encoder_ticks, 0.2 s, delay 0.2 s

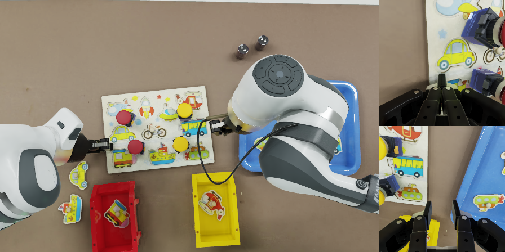R joints -41 61 90 -104 -56 97 51, 519 -121 107, -10 7 -99, 20 -98 -9, 34. L joints -25 4 1 -139 -47 147 15, 482 208 19, 6 -44 -90, 10 -89 44, 0. Camera 423 -11 867, 14 0 -99, 0 -100 1
1582,2748,3073,861,1413,3152,2625,34,1769,2099,2062,468,1513,3726,2220,0

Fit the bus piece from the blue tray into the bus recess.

1414,2735,3123,730,1392,3161,2600,34,1767,2123,2060,475,1513,3736,2223,0
